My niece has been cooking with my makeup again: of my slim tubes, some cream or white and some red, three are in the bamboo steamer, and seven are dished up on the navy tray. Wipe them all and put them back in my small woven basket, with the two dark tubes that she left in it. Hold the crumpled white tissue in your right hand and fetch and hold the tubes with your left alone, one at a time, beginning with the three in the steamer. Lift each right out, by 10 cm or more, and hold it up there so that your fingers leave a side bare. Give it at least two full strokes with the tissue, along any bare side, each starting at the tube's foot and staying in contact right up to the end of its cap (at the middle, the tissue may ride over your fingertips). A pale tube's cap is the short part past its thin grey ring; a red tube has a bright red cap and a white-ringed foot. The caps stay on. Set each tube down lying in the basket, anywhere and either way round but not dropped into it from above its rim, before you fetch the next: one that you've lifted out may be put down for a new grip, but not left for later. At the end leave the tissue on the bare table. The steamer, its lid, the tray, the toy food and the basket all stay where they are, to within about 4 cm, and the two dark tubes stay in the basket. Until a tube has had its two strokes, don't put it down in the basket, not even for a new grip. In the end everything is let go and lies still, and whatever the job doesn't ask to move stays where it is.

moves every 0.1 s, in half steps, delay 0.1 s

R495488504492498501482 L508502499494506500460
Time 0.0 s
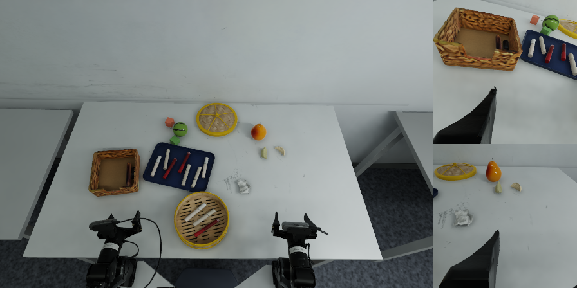C557 R571729322510537592599495491100 L416732323500546589598483509100

R489474506484494503482 L516502498485512501460
R481458517470490506492 L530502496475520502460
R474448528460488508500 L538498495469526503469
R470452542456486507500 L545496497466530506482
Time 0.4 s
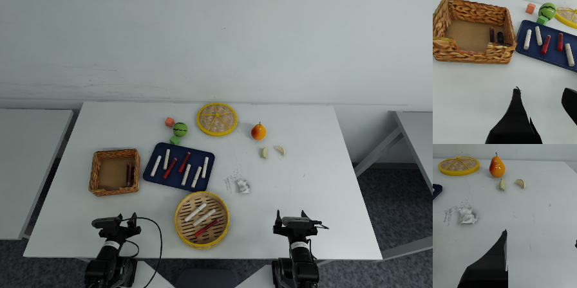C557 R568723324505550586600496497083 L420733322507556583599484502039

R467462550453486506500 L548496498464532506494
R461478558453486504500 L551494499465532508500
R456488562452486502500 L552494498467532508500
R455502565454488502500 L555492500467534510500
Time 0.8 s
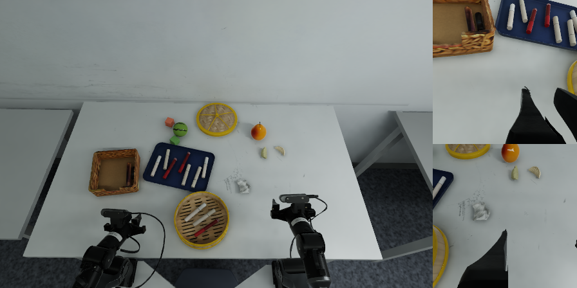C557 R562717333496571570600500505083 L428733322519572567598487485033

R458512566455490499500 L554492502469532513500
R456524562456490496500 L557492505469534515500
R453532559456490496500 L560492506470534517500
R452540555458492496500 L567494508471534519500
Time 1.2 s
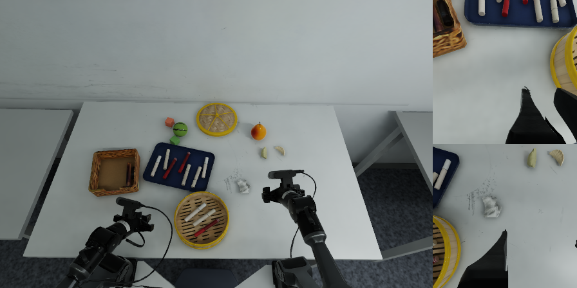C557 R555719344494586550599501512083 L438732322524584548595491469033

R452546551459492493500 L573496508473536518500
R452552545461492493500 L579498506475536519500
R452556538464492494500 L580498505478534521500
R454562533466494493500 L582502503480534520500
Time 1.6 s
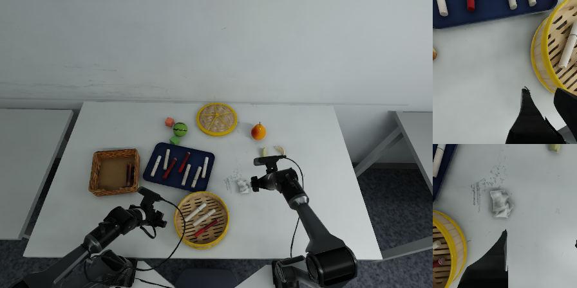C557 R547727352495596529599500517083 L451732324523593530587494451033

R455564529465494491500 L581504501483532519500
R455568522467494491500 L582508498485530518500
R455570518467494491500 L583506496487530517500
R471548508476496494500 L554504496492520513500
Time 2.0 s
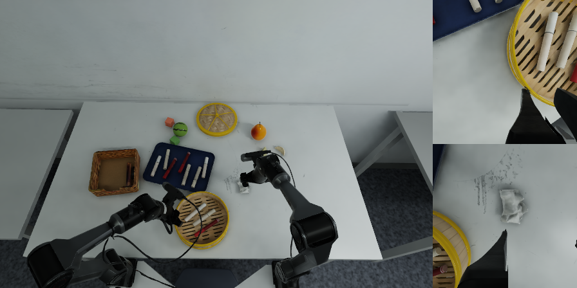C557 R539738357499599511598499521083 L466733324518597517577497437033

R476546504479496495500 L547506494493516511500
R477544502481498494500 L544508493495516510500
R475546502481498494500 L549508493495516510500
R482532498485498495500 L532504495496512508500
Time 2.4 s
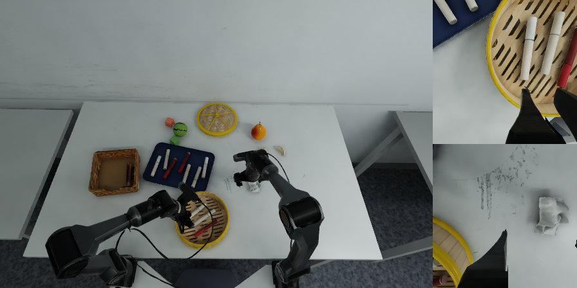C557 R535745359502600502597498523083 L474735323514598512571499430033

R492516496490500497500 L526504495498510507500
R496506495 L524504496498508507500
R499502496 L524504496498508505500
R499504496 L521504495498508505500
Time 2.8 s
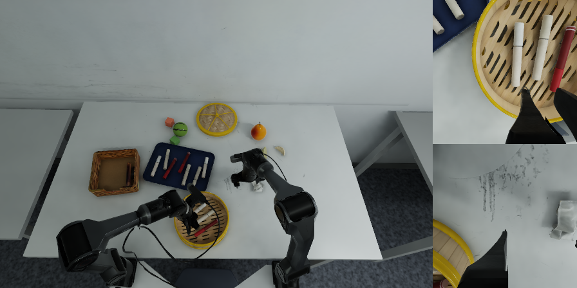C557 R534747359503600499597497524083 L478736322512599510568500426033

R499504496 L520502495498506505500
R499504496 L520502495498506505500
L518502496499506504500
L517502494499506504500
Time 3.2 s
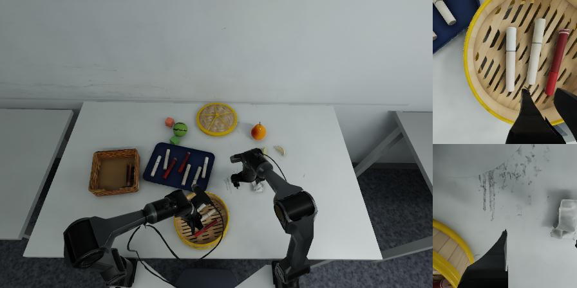C557 R534748358504600498597497523083 L481736321510599509566500425033

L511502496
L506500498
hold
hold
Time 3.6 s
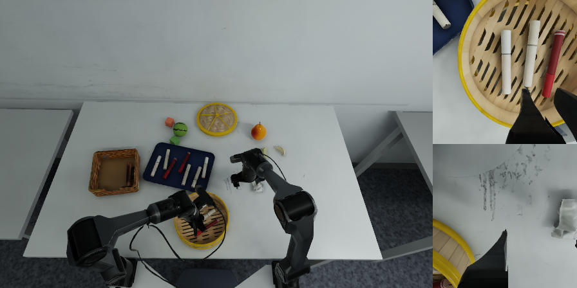C557 R534748358503600497597497523083 L483736321510599509564501423033

hold
R513500502 L500506511
R524498502 L497516520
R537500504500502500500 L492526532498498501500
R546500505500504500500 L491528539
R546498505 L493528539
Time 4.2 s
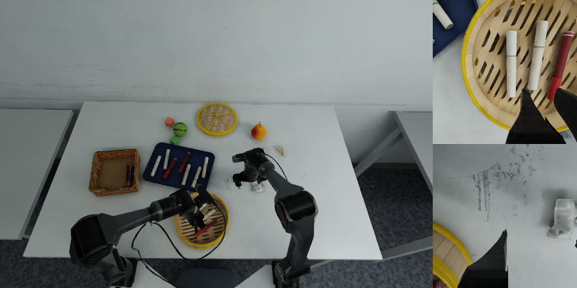C557 R538748359504600496598497522083 L481740325508599509565502424033

R531496504 L497520522
R526494501503502501500 L497518516499498498500
R523494500 L496518514
R524494502 L495518517
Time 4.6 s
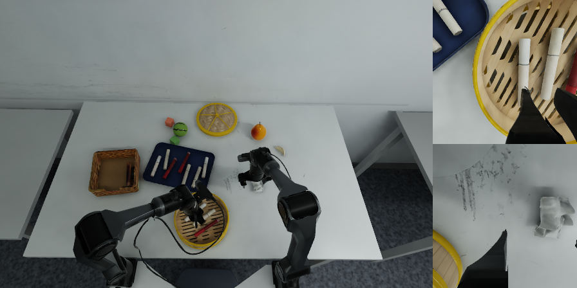C557 R543748359504600496598497520083 L481742329508599509565502424033

R522494503 L495518515
R522494503503500501500 L496518512
R522494501 L496516512499496498500
R522494501503502501500 L496516512
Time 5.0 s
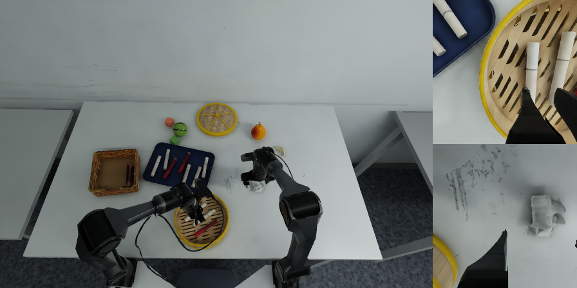C557 R545748359503600495598498519083 L480744331508599509565502424033

R515496501 L496514508
R511496500 L497510503
R506494500 L496508501
R504494501 L498506501
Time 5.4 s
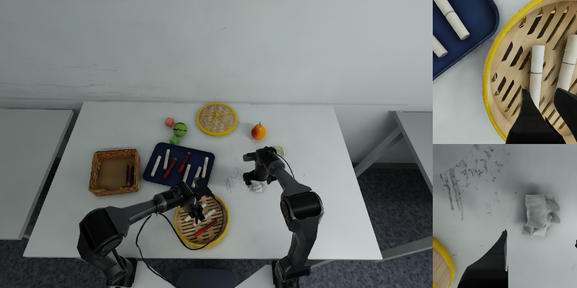C557 R547748359503600495598498518083 L480745332508599510566502425033

R504494501 L497506499
R506494500 L497506499
R505496502 L497504499
R503498503
hold
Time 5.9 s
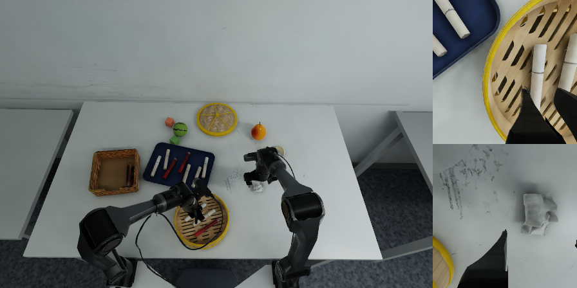C557 R547748359503600496598498519083 L480746332508599509566501425033

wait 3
R500506500
R503512501
R503512501
R503516501499502498500
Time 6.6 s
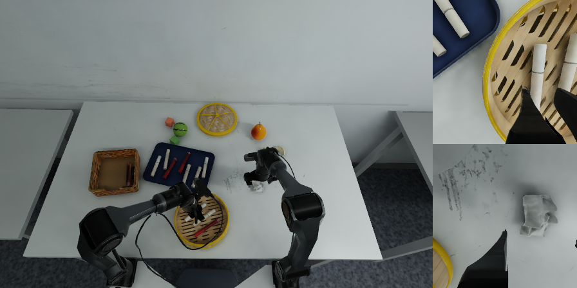C557 R548748360503600497598498519083 L480746332508599509566501425033

R503518501
R504520501
R504522501497504499500
R504526501
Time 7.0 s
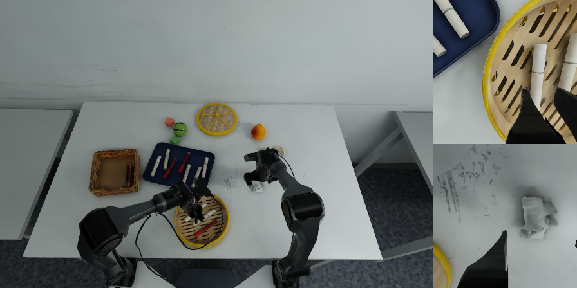C557 R548750360502600498598498518083 L480746332508599509566501425033

R504524501
R504524499
R504526499
R504524499
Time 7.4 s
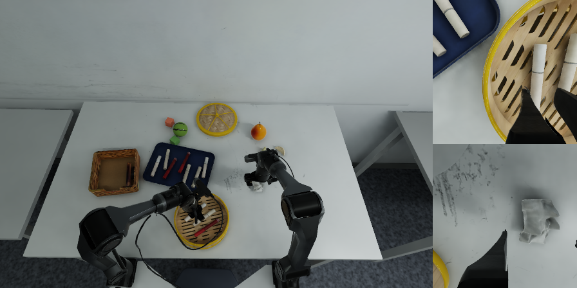C557 R548752360502600498598498518083 L480746332508599509566501425033

R504524499
R504526499
R501524497
R501526497
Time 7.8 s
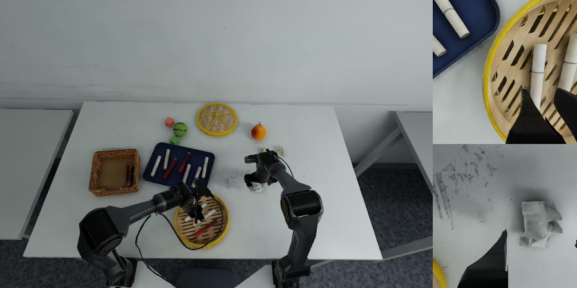C557 R548754360502600498598498517083 L480746332508599509566501425033

R501526497
R501524497
R501524497
R501526497
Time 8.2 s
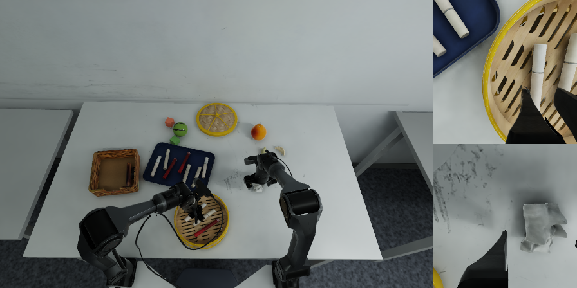C557 R548757360502600498598498517083 L480746332508599509566501425033

R501524497
R501524497
R501526497
R501524497
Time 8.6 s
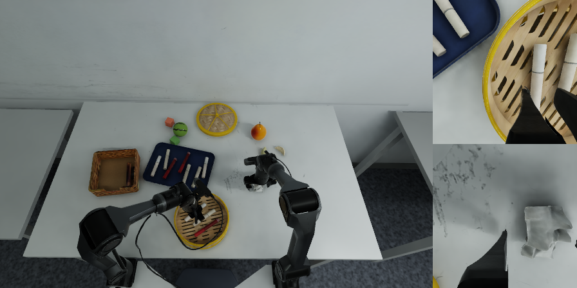C557 R548759360502600498598498518083 L480746332508599509566501425033

R501526496
R501526497
R501524497
R501524496
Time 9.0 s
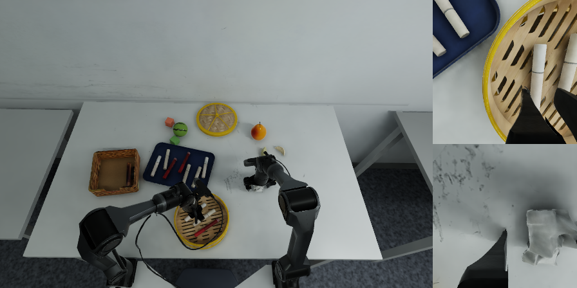C557 R548761360502600498598498517083 L480746332508599509566501425033

R502526495
R500500500500500500500
hold
hold
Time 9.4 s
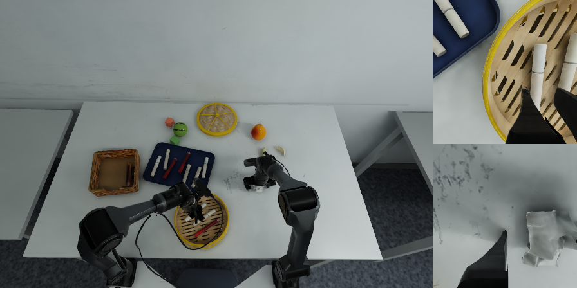C557 R548761361502600498599498517083 L480746332508599509566501425033

R502504499
R502502499
R502500499
R502500495
R500500489
R501500491
R502500493
R501500496
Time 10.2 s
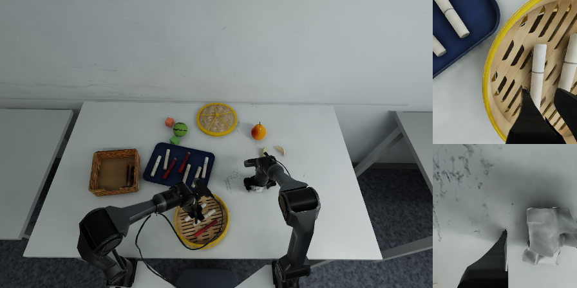C557 R549761360502600498599498517083 L480746332508599509566501425033

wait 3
L503506503
L506512504
L506514506
L506516506498502501500
L506518506
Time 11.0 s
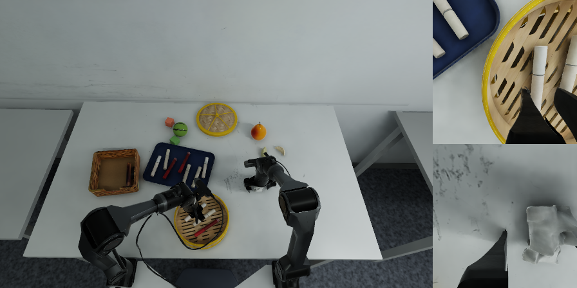C557 R549761359502600498599498517083 L480747333508599509566501425033

L508516506
L508516506
L508516506
L506516504
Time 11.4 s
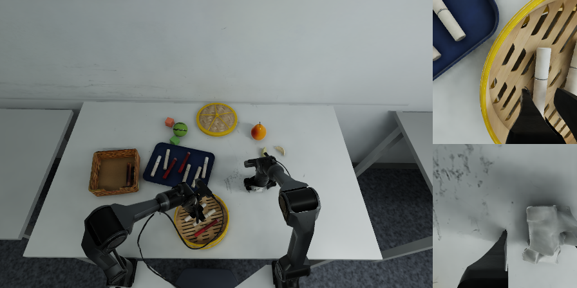C557 R549761359502600498599498517083 L481750333508599508566501425033

L503518503
L503520501
L502520499
L502520499
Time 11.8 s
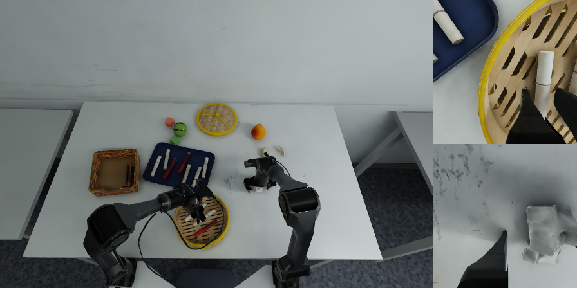C557 R549761359502600498599498517083 L481752334508599509566501424033

L502522499
L500520500
L500520500
L502520499
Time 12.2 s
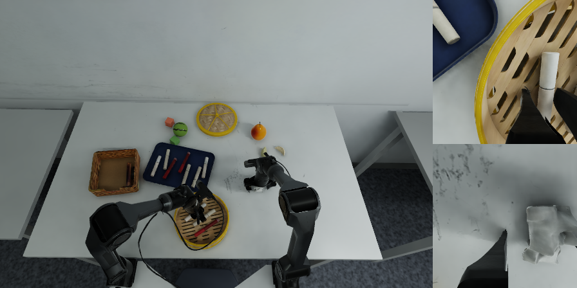C557 R549761359502600498599498517083 L481754333508599509565501424033

L502520499
L500500500
hold
hold
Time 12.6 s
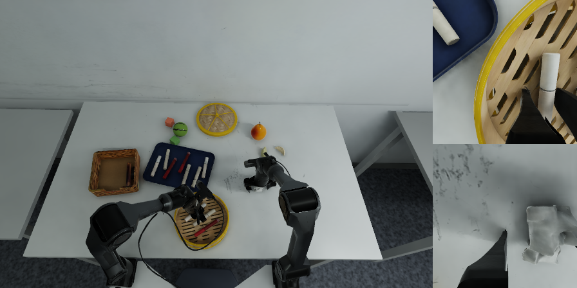C557 R549761359502600498599498517083 L481754334509599509566501424033

hold
L500498500
L500492500
L500492500
L501492502
L503492503
L503492503
L505492502
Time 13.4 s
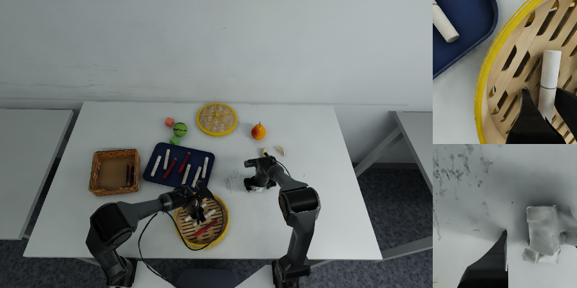C557 R549761359502600498599498517083 L481754333508599508566501425033

L505492502
L503494503
L503496501
hold
hold
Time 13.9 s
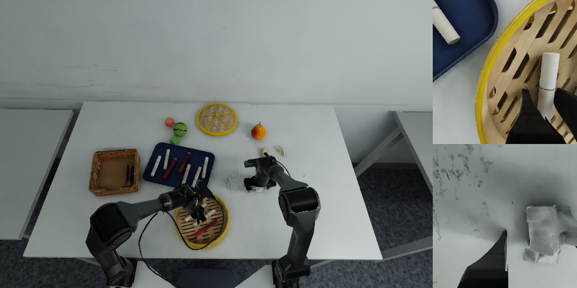C557 R549761359502600498599498517083 L481754334508599508566501425033

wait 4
R500500500500500500460 L500498500502500499467
R500500500500500500460 L500498500502500499467
R500502500500500500460 L497484499500500500483
R500502500500500500460 L494470496500500500487
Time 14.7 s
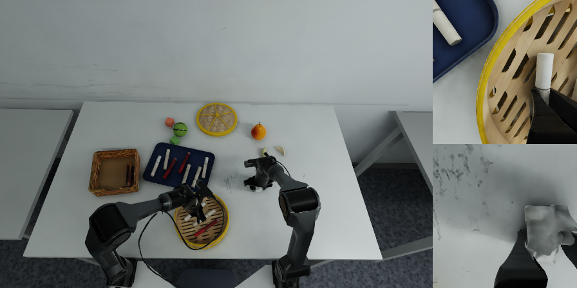C557 R549761359502600498599498517044 L481753334509599509566501425014

R500500500500500500460 L492444494499492496487
R500500500500500500460 L490424495497482492487
R500500500500500500460 L492432496497480491490
R500490500 L487432507496474489490
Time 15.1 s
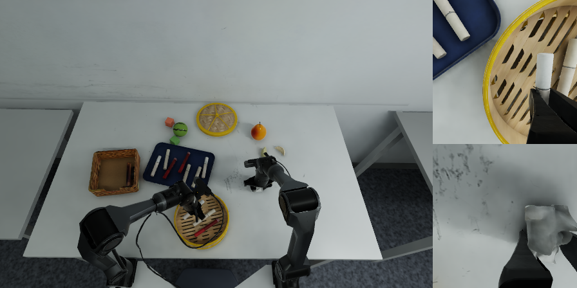C557 R549761359502600498599498517044 L480742333511599509570498428014

R500480500 L484430514495470485490
R499478503 L486442515495474487490
R499464503 L482440528495470487490
R498452505 L478434540495466485490
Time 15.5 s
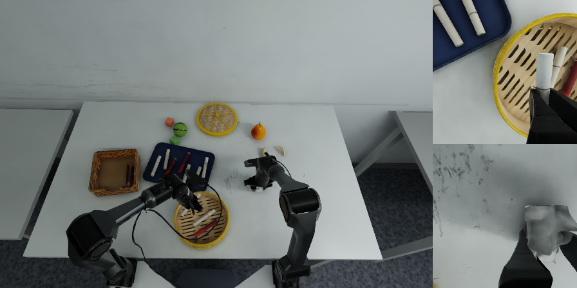C557 R549759359502600498599498517044 L478732336517598508579491439014

R493450522516502503490 L472430552494462483490
R486456539528506507490 L471434555493464481490
R487470541528506507490 L479454542495472485490
R484472544533506509490 L479456542495472487490
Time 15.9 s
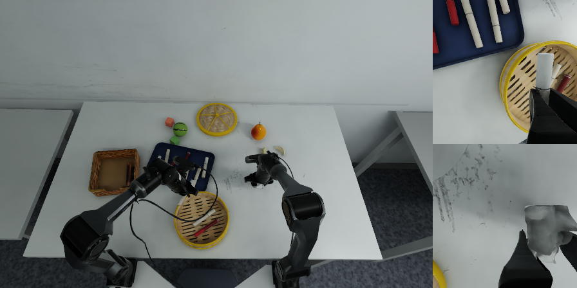C557 R548752363500600507599499515044 L473722345524596510589482457014

R483468547536506511490 L476450547495470485490
R483470542531506510490 L480458539495474487490
R482464545534506511490 L477458542495474487490
R480458545536506513490 L474456545493470486490
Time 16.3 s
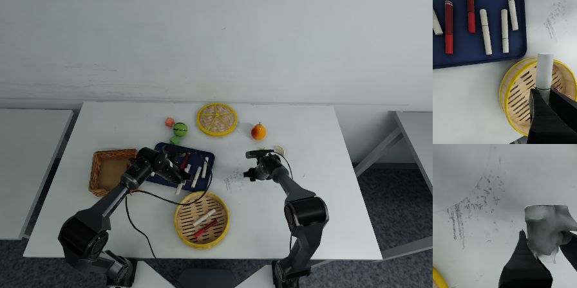C557 R546749369496597524599501512044 L469713351530595513592475470014

R484464538531504510490 L478464540493474487490
R481456541534506513490 L487484524494484494490
R480448545540506516490 L497500510495494498490
R478438550545508518490 L501508504
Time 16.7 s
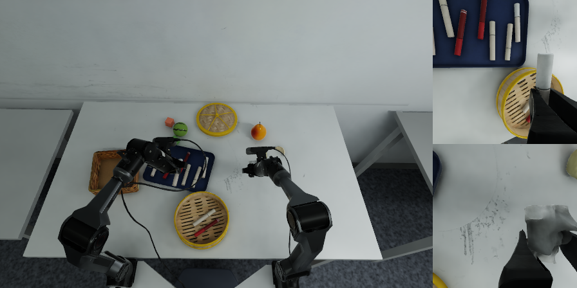C557 R543743375491591541599505510044 L466708356533593514593470481014

R476432551549508519490 L503506503
R474430547549508519490 L501506504
R476430545548506521490 L501506504
R479430542548506521490 L501506504
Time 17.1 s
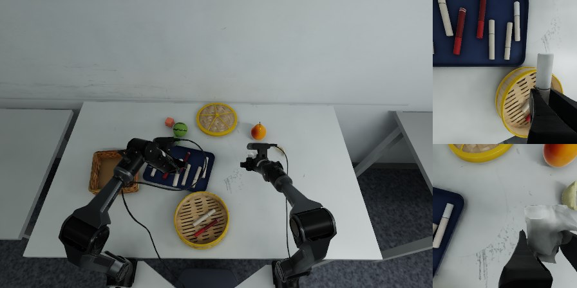C557 R539734382485577562599513507044 L466708356533593514593469481014

R480430539550504520490 L501504502
R475432532550498516490
R473430526551492512490
R463434515548482504490
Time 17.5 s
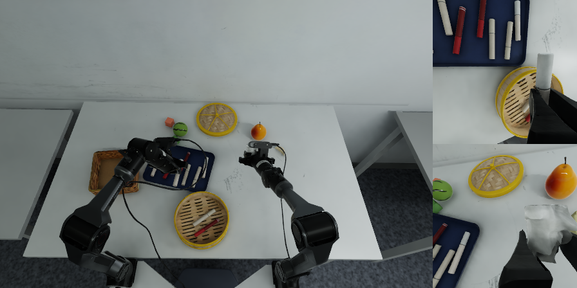C557 R536726387480557579597521510044 L466709356533593513593469481014

R458438507545474497490
R450444497542468493490
R445450488539464490490
R437456478535462490490
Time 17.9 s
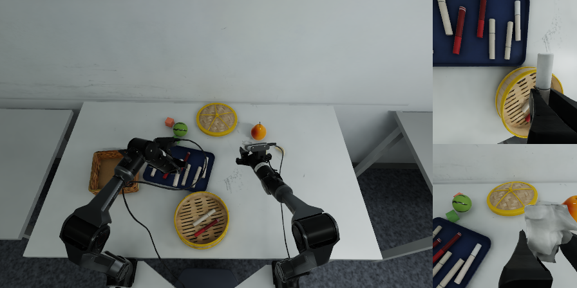C557 R530719388468540586595513529044 L466709356533593513593469481014

R434462470532460489490
R432468463530458489490
R431474456528456490490
R431480448524454491490
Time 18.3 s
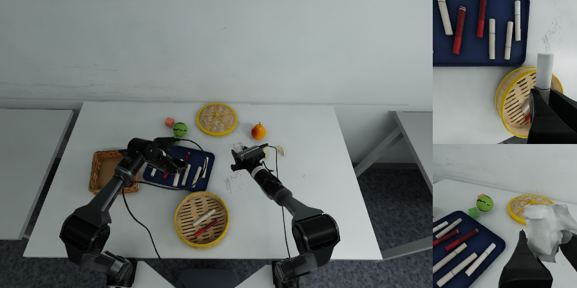C557 R520716383452531582586501551044 L466709356533593513593469481014

R431482444523452492490
R437488442519454493490
R444490445515460495490
R455494450511468496490
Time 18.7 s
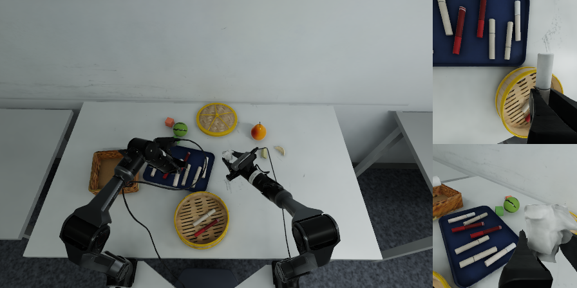C557 R510715374434526570571491570044 L466709356534593513593469481014

R472492468508480499490
R477492472506482500490
R479492476506484500490
R481492475506484500490
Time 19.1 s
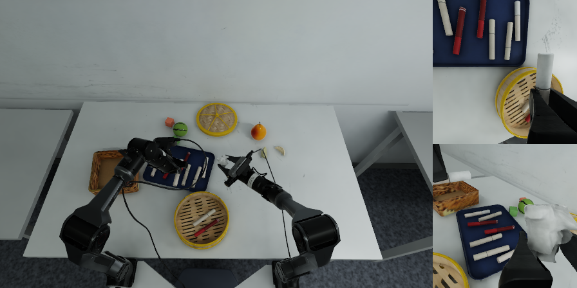C557 R506715369428526564563488577044 L466709356534593513593469481014

R483494476506486500490
R484492478504486501490
R484492480504486501490
R484492480504488501490
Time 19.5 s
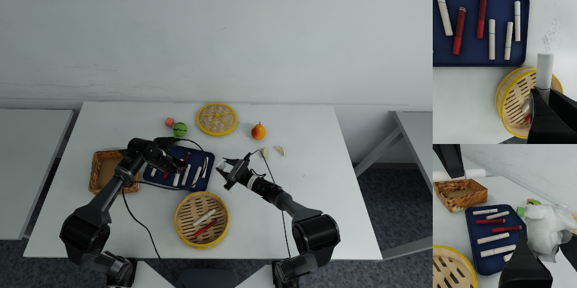C557 R504716366424526559558487580044 L466709356534593513593469481014

R485492482505488502490
R489492487503492503490
R492492490503494503490
R494494496
